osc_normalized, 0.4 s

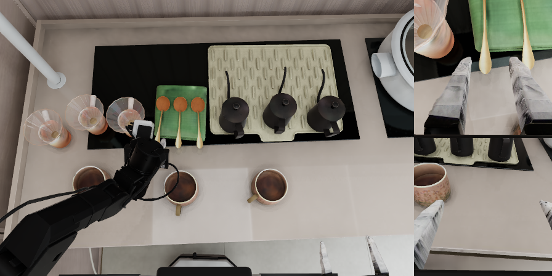R 130 -322 136, 98 7 -17, 7 -100 4, 101. L 384 125 87, 73 -10 -67, -13 -99 1, 39. Camera 154 -1 853, 30 -1 -95, 0 -100 1

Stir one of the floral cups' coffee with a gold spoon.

[0.000, 0.000, 0.000, 0.000, 0.000, 0.000, -1.00, 0.043, -0.002, -0.226, -0.001, -0.001, 0.000, 0.24]
